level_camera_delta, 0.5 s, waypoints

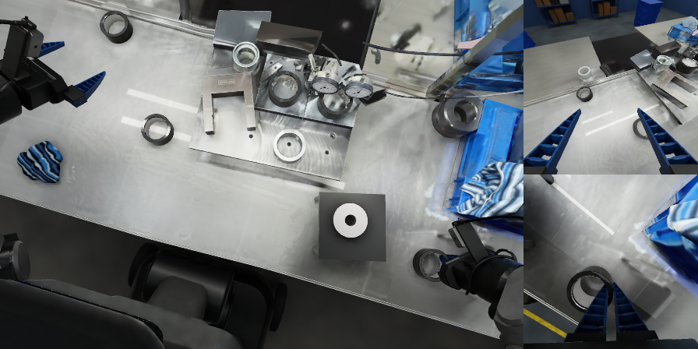R 431 839 -86, -7 99 15, 92 1 39, 9. L -362 654 316, 47 57 67, 81 2 -59, 101. Camera 881, 0 99 14, 100 0 0

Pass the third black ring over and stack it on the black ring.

R403398542500497500491 L595537398510564480500
